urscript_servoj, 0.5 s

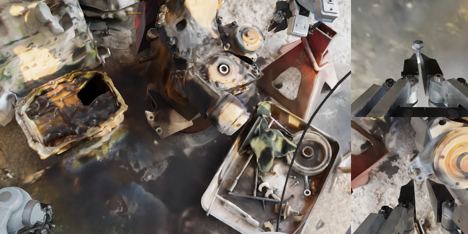R joints -127 -57 31 59 -15 46 12, 603 -446 369, 22 18 -96, 32 91 25, 17. L joints 46 -47 16 -80 -134 3 -65, 371 302 51, 2 0 -100, 87 -49 1, 6. Camera 104 6 1195, 38 -13 -92, -33 -94 0
servoj([-2.2152, -0.9934, 0.5327, 1.0231, -0.2537, 0.8080, 0.2181]) # right
rq_move(212) # right
servoj([0.8028, -0.8141, 0.2724, -1.3997, -2.3328, 0.0554, -1.1405]) # left
rq_move(241) # left

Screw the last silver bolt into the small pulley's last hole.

servoj([-2.2268, -1.0310, 0.4674, 1.0038, -0.5547, 0.7141, 0.5021]) # right
rq_move(213) # right
servoj([0.8356, -0.7268, 0.2860, -1.6366, -2.2766, 0.1523, -1.0378]) # left
rq_move(255) # left
